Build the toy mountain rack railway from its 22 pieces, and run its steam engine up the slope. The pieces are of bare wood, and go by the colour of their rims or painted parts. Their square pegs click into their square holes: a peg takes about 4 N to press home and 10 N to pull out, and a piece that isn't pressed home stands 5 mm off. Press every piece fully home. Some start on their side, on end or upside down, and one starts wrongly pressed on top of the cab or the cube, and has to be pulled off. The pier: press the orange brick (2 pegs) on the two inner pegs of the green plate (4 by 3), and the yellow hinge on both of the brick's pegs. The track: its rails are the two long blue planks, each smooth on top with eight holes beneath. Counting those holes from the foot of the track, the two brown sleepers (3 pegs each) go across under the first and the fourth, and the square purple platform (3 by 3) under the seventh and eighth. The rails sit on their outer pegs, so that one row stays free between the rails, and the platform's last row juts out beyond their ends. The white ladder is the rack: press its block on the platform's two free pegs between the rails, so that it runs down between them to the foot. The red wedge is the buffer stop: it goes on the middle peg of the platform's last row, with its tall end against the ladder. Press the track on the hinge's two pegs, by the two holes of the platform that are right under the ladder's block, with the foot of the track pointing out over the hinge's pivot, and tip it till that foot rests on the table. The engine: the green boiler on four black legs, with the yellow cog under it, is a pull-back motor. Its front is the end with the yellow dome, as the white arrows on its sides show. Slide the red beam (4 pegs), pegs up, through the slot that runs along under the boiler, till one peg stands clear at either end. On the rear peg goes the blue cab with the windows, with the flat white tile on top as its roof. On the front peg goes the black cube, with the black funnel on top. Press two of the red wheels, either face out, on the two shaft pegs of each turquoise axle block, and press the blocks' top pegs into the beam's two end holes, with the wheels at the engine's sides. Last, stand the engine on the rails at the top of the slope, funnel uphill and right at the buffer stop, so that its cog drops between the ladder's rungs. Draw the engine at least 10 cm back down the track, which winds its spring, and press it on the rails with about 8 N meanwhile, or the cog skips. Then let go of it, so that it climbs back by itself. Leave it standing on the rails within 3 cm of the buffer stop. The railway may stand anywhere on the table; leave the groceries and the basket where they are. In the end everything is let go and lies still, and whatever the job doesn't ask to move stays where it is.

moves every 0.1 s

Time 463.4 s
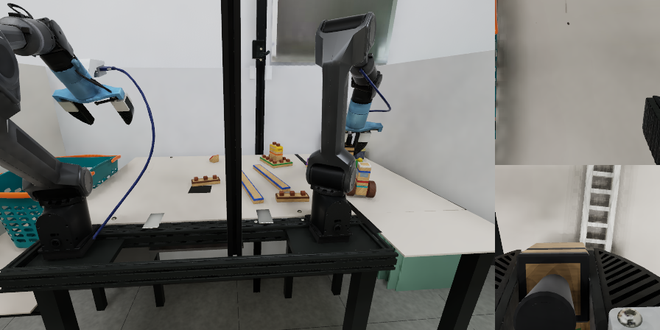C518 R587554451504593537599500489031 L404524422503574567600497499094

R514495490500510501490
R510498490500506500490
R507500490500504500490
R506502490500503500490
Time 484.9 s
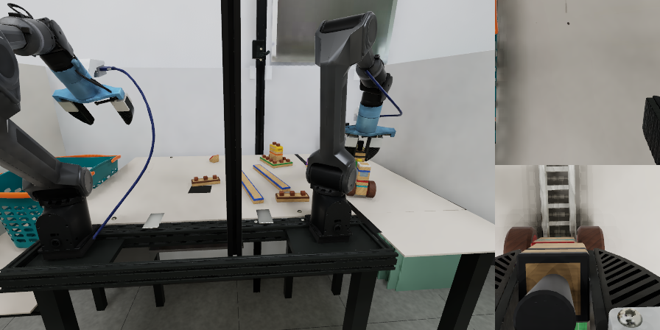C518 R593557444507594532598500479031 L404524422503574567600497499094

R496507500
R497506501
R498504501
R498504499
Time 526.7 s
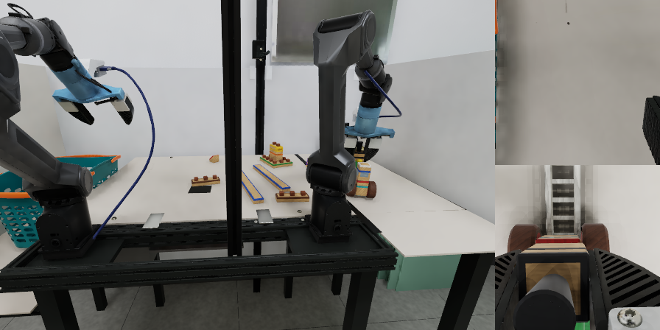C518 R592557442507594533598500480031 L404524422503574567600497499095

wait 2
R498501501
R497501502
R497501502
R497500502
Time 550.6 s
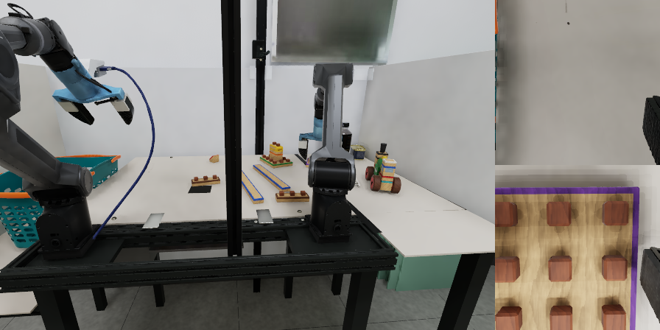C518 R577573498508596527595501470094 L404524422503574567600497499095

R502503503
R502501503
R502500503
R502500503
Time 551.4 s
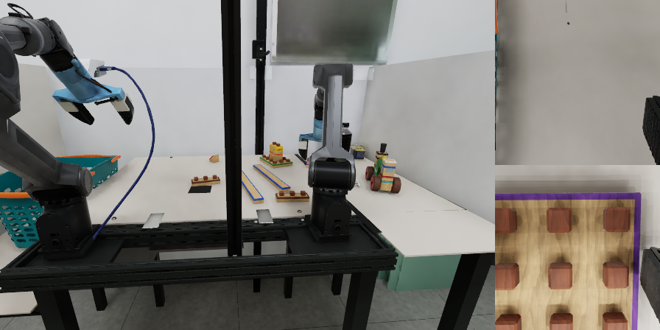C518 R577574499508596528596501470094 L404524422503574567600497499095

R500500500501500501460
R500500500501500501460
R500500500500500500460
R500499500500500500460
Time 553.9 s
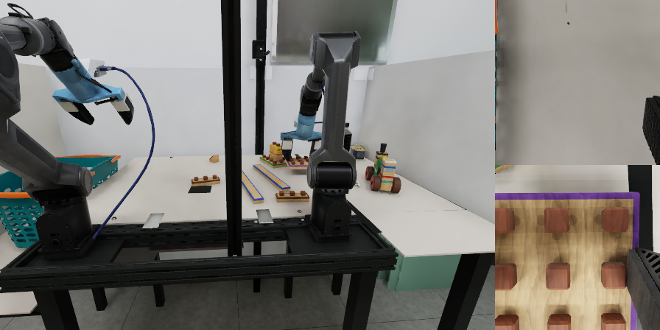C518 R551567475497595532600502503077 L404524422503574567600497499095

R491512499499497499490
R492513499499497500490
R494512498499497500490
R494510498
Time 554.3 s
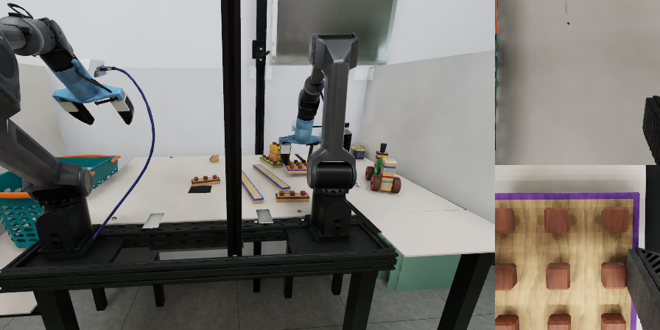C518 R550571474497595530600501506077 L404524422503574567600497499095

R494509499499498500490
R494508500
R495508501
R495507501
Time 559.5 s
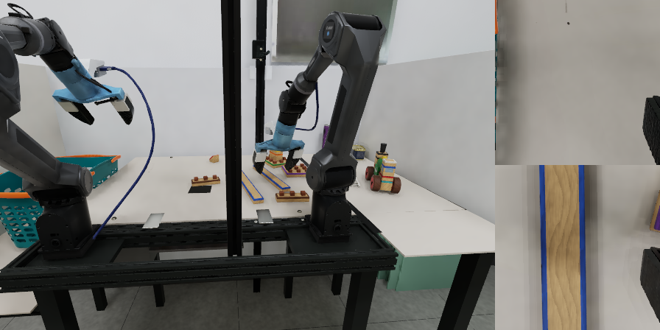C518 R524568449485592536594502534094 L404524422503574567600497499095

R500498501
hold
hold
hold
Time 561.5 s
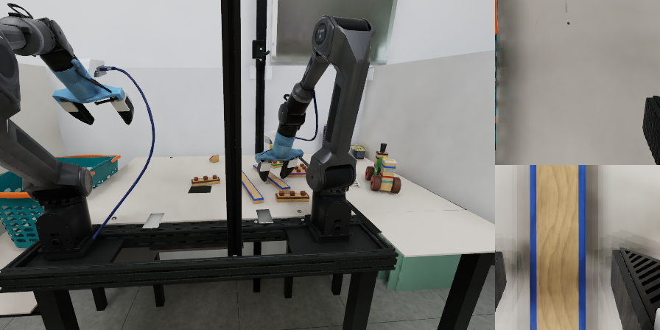C518 R524576450485591538594501535060 L404524422503574567600497499095

R500504499
R500503499
hold
hold
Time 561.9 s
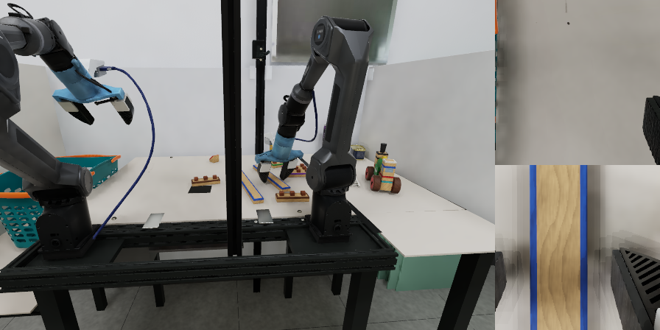C518 R524577449485592537594501535060 L404524422503574567600497499095

hold
hold
R500500500500500500460
R500500500500500500460
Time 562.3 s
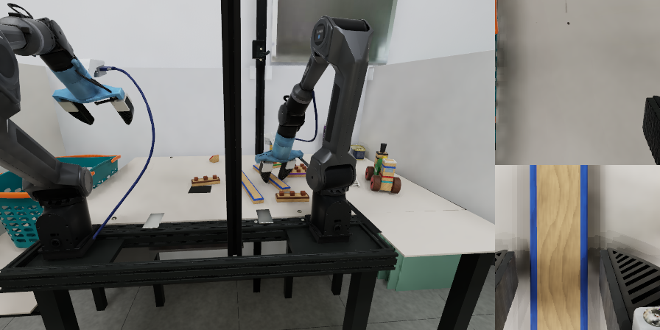C518 R524577449485592537594501535038 L404524422503574567600497499095

R500500500500500500460
R500500500500500500469
R500500500500500500469
R500500500500500500469
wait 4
R489487499501500501490
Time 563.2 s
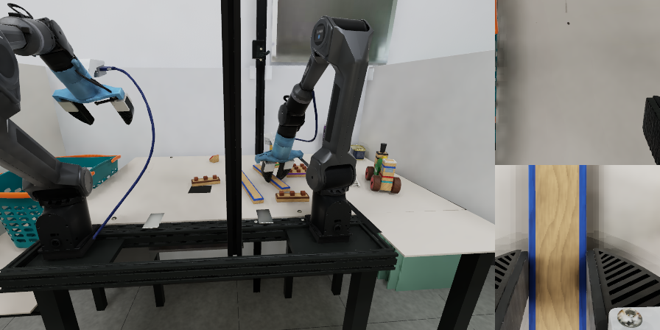C518 R523577449485592537594501535031 L404524422503574567600497499095

R478474498501500503490
R467471497500500504490
R461473499500499503490
R459477499500498502490
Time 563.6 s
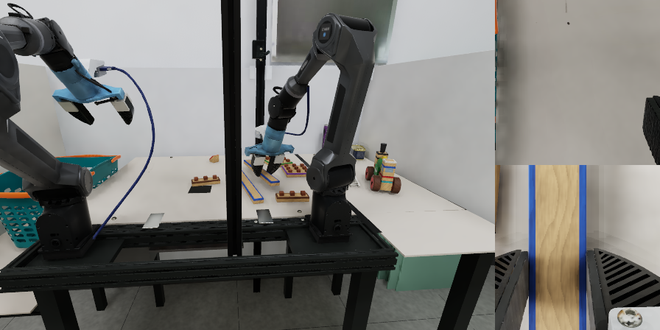C518 R515572448482592536593505536031 L404524422503574567600497499095

R472484499
R472488498500499501490
R467489497499498500490
R460488496499498500490
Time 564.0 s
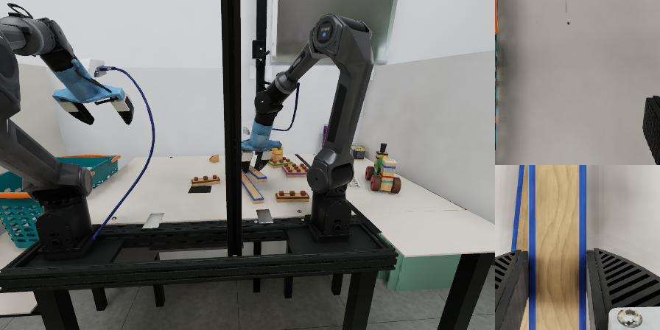C518 R502568446480592534592506538031 L404524422503574567600497499095

R471489499
R472491498500499500490
R468491496
R460490495500498499490
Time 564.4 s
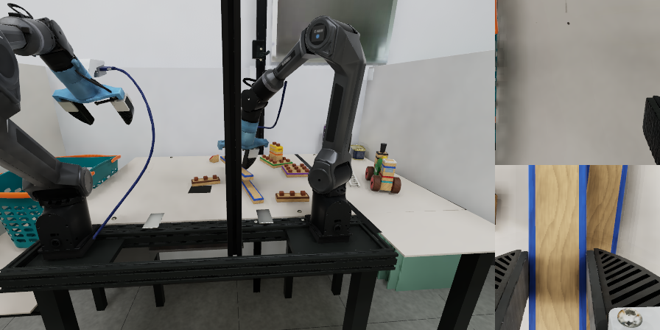C518 R491566445479592533591506540031 L404524422503574567600497499095

R471491498
R471492498
R468493496
R461493494
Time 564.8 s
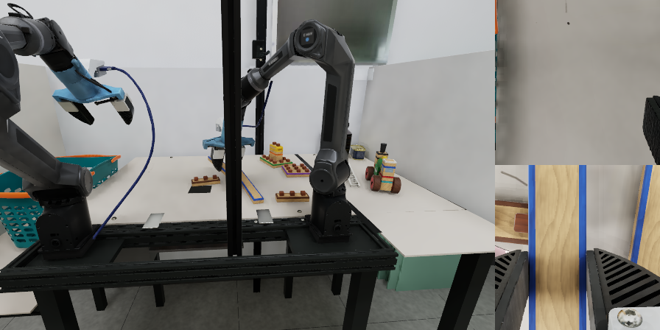C518 R482565443479592532591506542031 L404524422503574567600497499095

R471493496
R472495496502504500490
R472496496502505499490
R470496496502506499490
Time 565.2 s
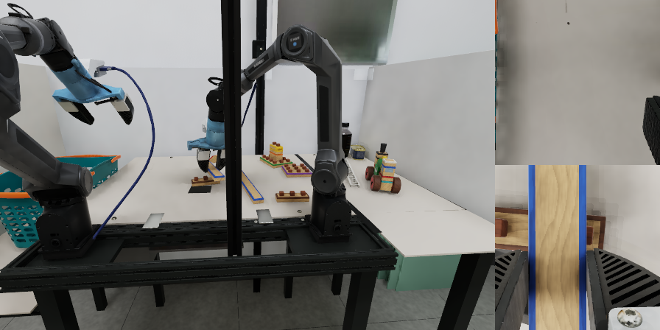C518 R471565441481592533592505540031 L404524422503574567600497499095

R473496496502505499490
R483495499502504499490
R489498499502503499490
R491500500502503499490
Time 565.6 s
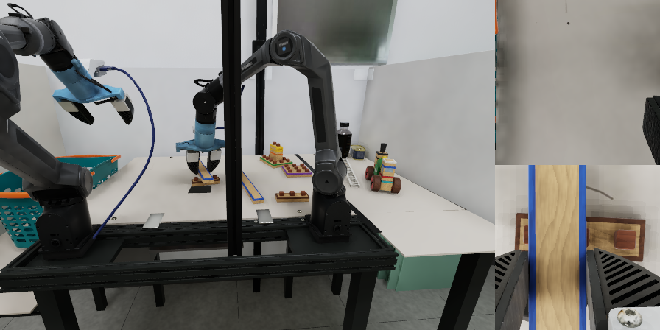C518 R463567439483592534593504536031 L404524422503574567600497499095

R492502499502503499490
R492501500502503499490
R493500500503503499490
R494499500503503499490
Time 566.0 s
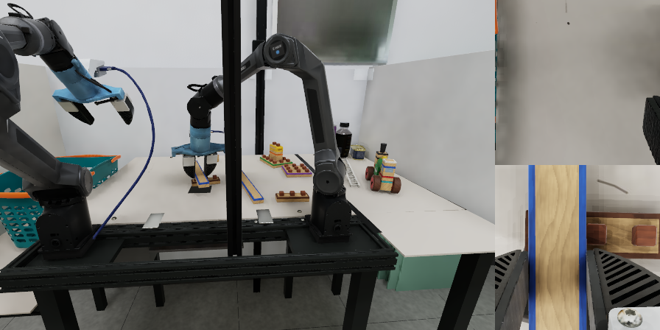C518 R461569438485592535594502534031 L404524422503574567600497499095

R494498501502502499490
R494498501502502499490
R496496502
R498495502
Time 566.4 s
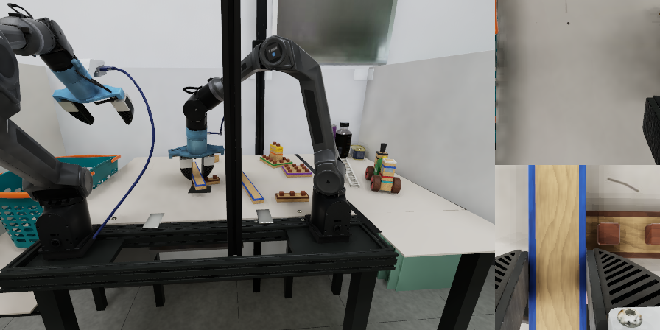C518 R459570437486592536595502533031 L404524422503574567600497499095

R500495502
R500495503
R500495503
R500496502
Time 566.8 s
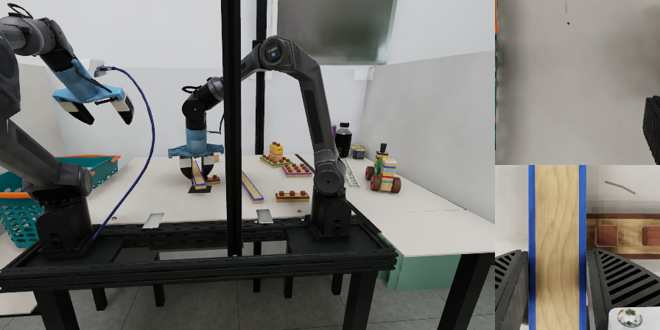C518 R459570438487592537595501532031 L404524422503574567600497499095

R500498501
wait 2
R500499502
R501498504500501501490
R500499502
R499500499
R498500498
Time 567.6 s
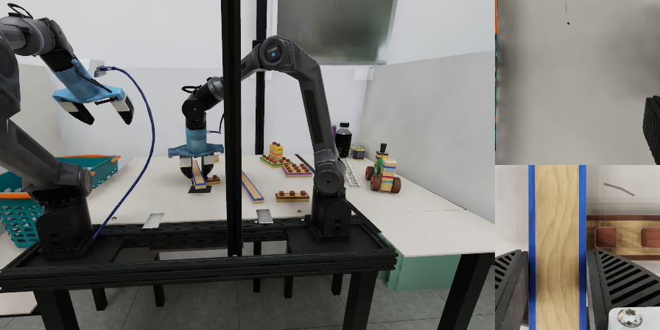C518 R459569438487592537595501531031 L404524422503574567600497499095

hold
R499501499
R499502500
R500503500
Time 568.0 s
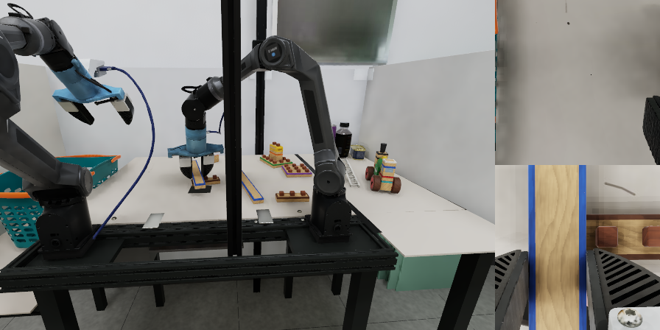C518 R459569438487592538595501531031 L404524422503574567600497499095

R500503500
R499504500
R499506500
R499507501
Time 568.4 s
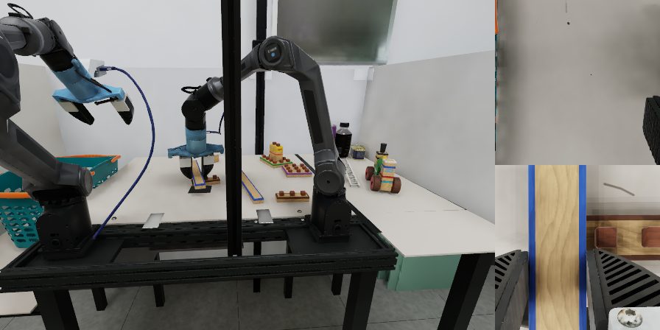C518 R459570438487592538595501531031 L404524422503574567600497499095

R499507501
R498506501
R499505501
R499504500
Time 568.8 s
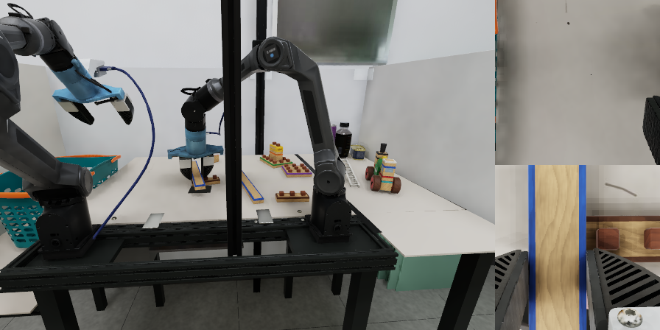C518 R459570438487592538595501531031 L404524422503574567600497499095

R499504500
R500504500
R500504500
R501503500
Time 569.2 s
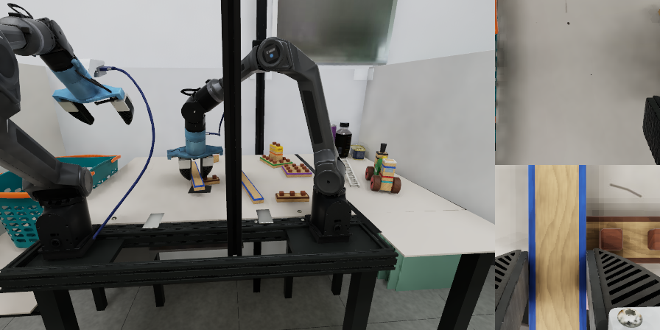C518 R458571438486592538595501531031 L404524422503574567600497499095

R501502499
R501501500
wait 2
R500495499
R500490499
R502489502
R505489504
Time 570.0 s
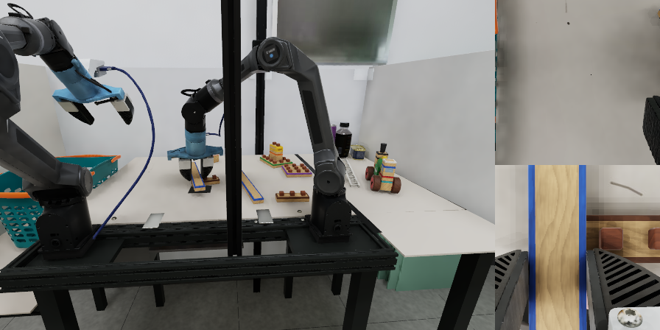C518 R458571438486592538595501532031 L404524422503574567600497499095

R503490503
R503492503
R501494500
R500496498
R500496497
R500497498
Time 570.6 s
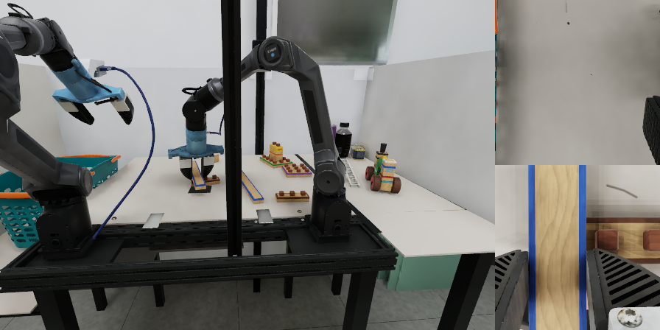C518 R459570438486592538595501532031 L404524422503574567600497499095

R501497499
R501498499
R501499499
R501500499
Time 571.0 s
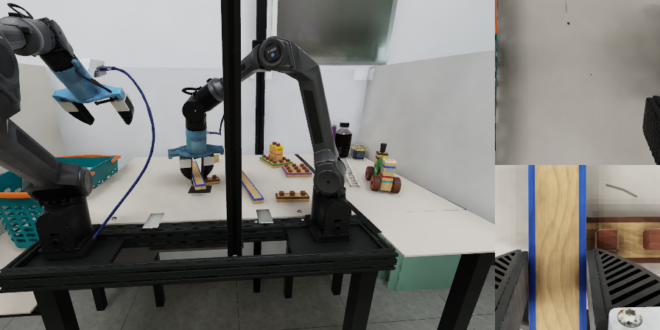C518 R459570438486592538595501531031 L404524422503574567600497499095

R500501499
R500502500
R499503500
R499504501
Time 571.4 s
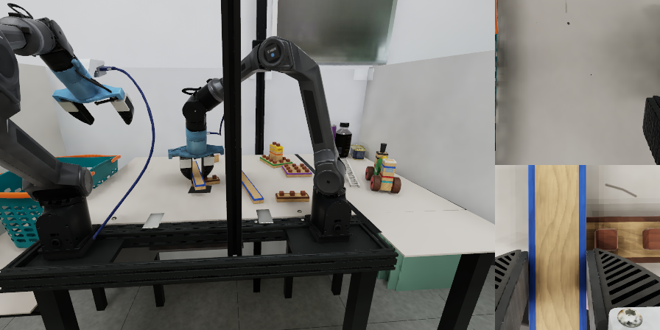C518 R459570438486592538595501531031 L404524422503574567600497499095

R499503501
R500503500
R500503500
R500503500
R500503499
R499503499
R500503499
R500503500
R500503500
R501503499
R500502499
R500502500
R500502500
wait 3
R500496499
R499491498500499500490
R499491498
R500490498
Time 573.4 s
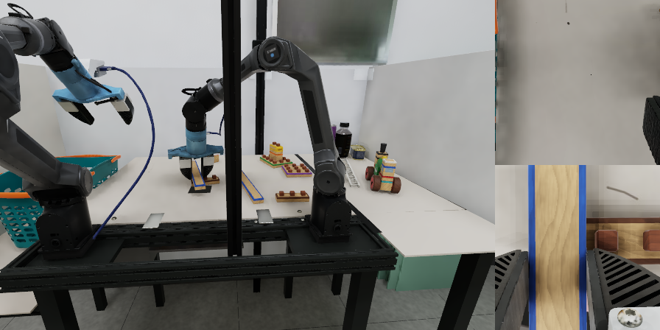C518 R459570438486591538595501531031 L404524422503574567600497499095

R500491498
R500492498
R500493498
R500494498
R500494498
R500495498
R500495498
R500495498
R500495498
R500494498
R500495498
R500495499
R500495499
R500496499
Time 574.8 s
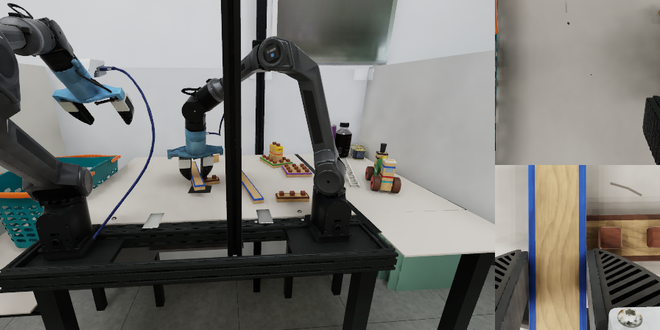C518 R458571438486592537595502532031 L404524422503574567600497499095

R499495501
R500495502
R500496502
R499496502
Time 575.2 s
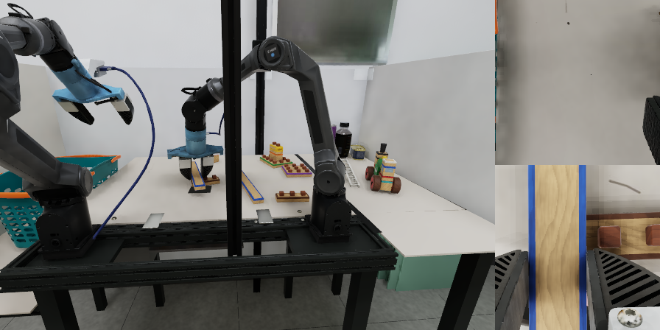C518 R459570437486592537595501532031 L404524422503574567600497499095

R499497502
R500498502
R499498502
R499499502
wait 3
R500502501501499499490
R501503502501497499490
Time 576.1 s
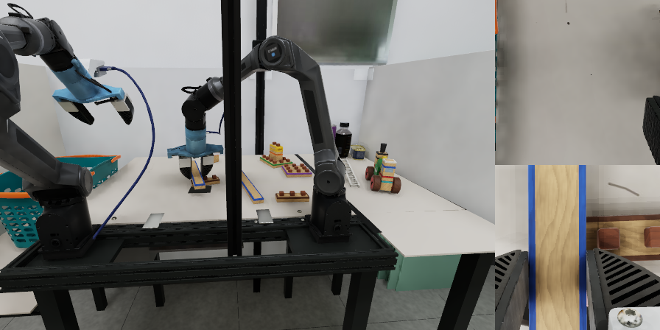C518 R459570438486592538595501532031 L404524422503574567600497499095

R501503502
R501504501
R500504499
R500504499
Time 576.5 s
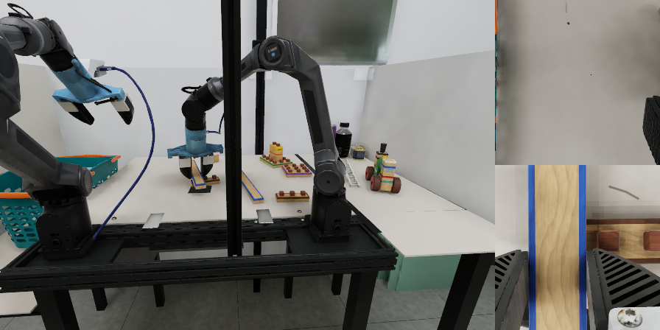C518 R459570438486591538594500534031 L404524422503574567600497499095

R500504499
R500504499
R501503499
R501503499
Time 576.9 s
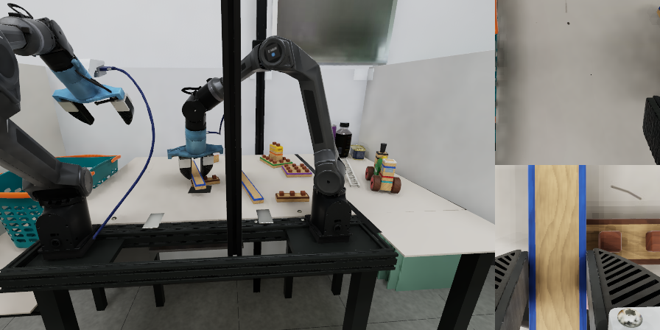C518 R458570438485591538594501534031 L404524422503574567600497499095

R501502500
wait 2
R501501500
R502502500
R501502500
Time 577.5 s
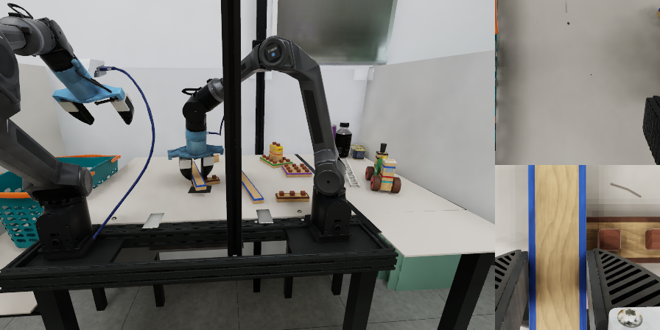C518 R459571438486591538594500535031 L404524422503574567600497499095

hold
hold
hold
R501499500
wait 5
R501498500
R501498500
R501498500
hold
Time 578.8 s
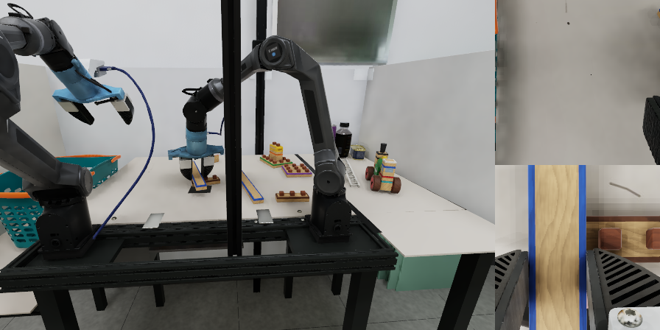C518 R459570437485591538594501535031 L404524422503574567600497499095

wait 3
R501499500
R500498500
R500497500
R501496500
R500496500
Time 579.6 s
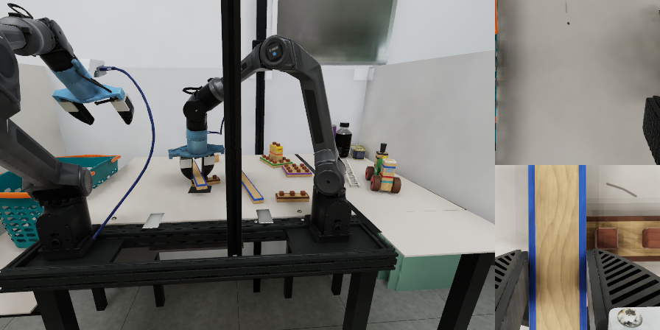C518 R459570438486591538594500534031 L404524422503574567600497499095

R499497500
R499499500
R499500500
R498501500
R498502500
R498501500
R498502500
R498502500
R498501500
R498501500
R499501500
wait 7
R498502500
R498504499
R498503499
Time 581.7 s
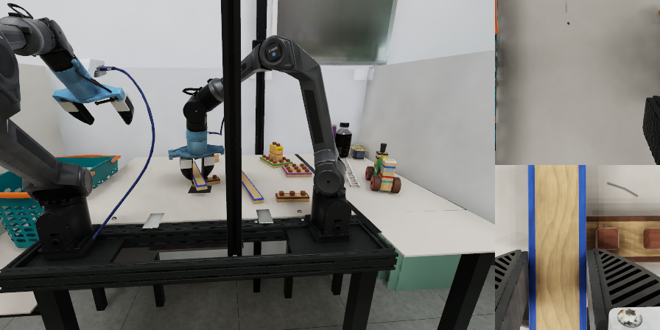C518 R459570438486592538594500535031 L404524422503574567600497499095

hold
hold
hold
hold
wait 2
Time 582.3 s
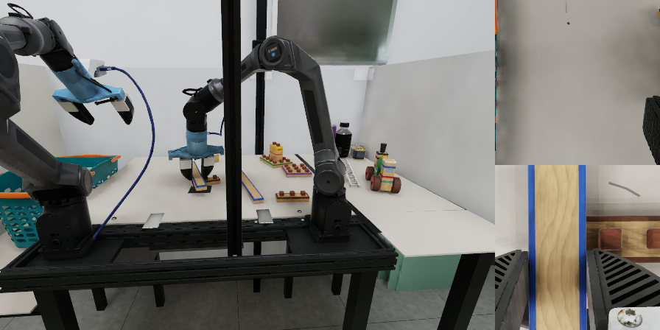C518 R459571438486592538594501534031 L404524422503574567600497499095

R501500501
R501499501
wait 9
R501500500
R501499500
hold
hold
hold
hold
R501500500
R501501500
R501502500
R501503500
R500504500
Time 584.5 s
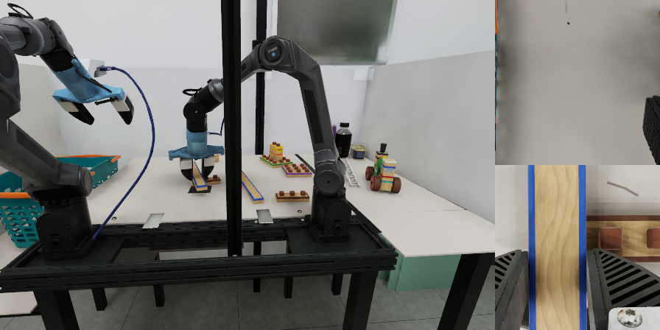C518 R459571438486592538594500534031 L404524422503574567600497499095

R500504500
R499503500
R499503500
R499503500
R499503500
R499503500
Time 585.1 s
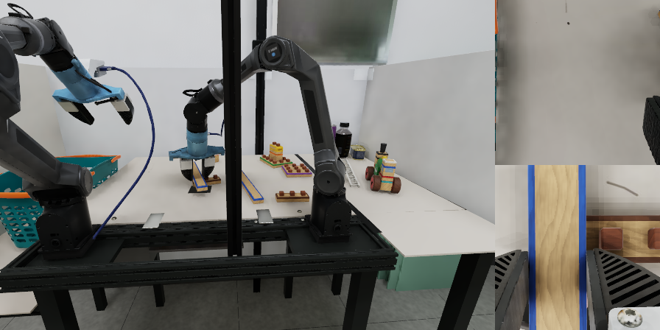C518 R459571438486591538594500535031 L404524422503574567600497499095

R499502500
R500502500
hold
hold
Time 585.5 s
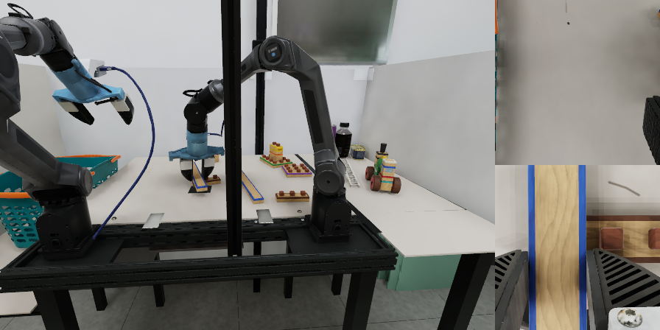C518 R459571438485591538594501535031 L404524422503574567600497499095

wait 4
R500501500
R499501501
R502507500499501499490
R504512499498501498490
R507517498499501497490
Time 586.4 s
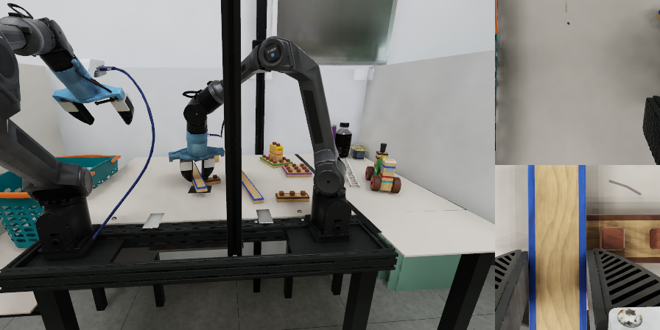C518 R459572438486591538594501534031 L404524422503574567600497499095

R510522496499501496490
R511520497497501497490
R511516497495501497490
R511515497495501495490
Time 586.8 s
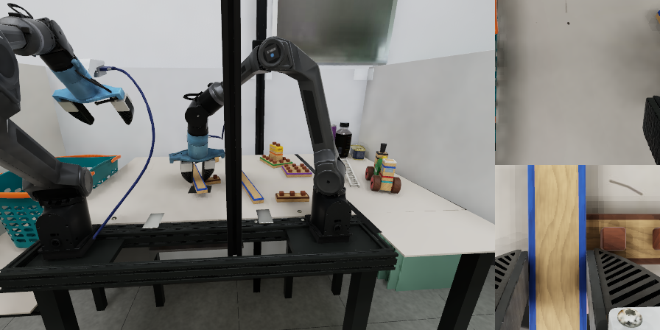C518 R459573438485591538594502534031 L404524422503574567600497499095

R511515497494501493490
R510515496497501492490
R509515496499501492490
R509515496499502495490
